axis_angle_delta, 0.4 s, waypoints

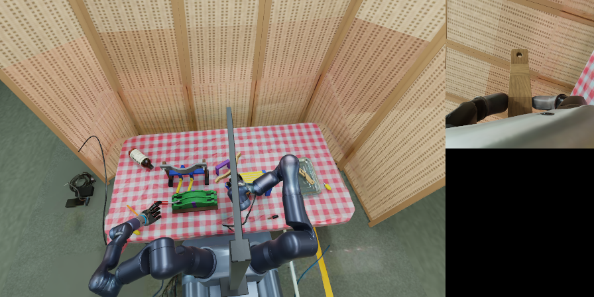R 398 -43 301, 99 4 10, 11 -27 -96, 25, tips -10 92 118, -27 114 147, -30 76 98, -43 78 82, -58 81 72. L 344 351 89, 80 -59 1, 20 25 -95, 19, tips -3 93 114, 16 110 146, 17 78 90, 32 83 76, 51 85 69. Camera -151 23 1282, 56 -2 -83, -7 -100 -2

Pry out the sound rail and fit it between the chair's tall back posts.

right position: -3.6 -5.9 -3.5; rotation: 0.48 0.06 -0.88 26.0; gripper: 0.0; thumb: 0.0 0.0 0.0; index: 0.0 0.0 0.0; little: 0.0 0.0 0.0
left position: 0.0 0.0 0.0; rotation: -0.95 -0.12 0.29 0.1; gripper: 0.0; index: 0.0 0.0 0.0
